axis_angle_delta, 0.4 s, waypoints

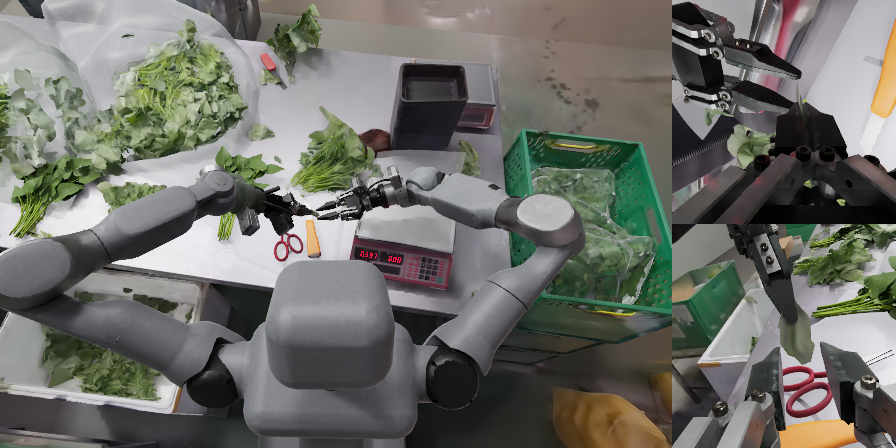R 433 45 172, -18 95 -26, 98 15 -14, 28. L 427 72 188, 25 -65 -72, -21 68 -70, 3. Camera -86 -6 1095, 47 1 -88, 2 -100 0

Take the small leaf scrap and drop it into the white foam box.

right position: -0.1 -1.0 0.2; rotation: -0.98 0.12 0.13 0.5; gripper: 3.2
left position: -0.3 0.7 0.6; gripper: 0.1
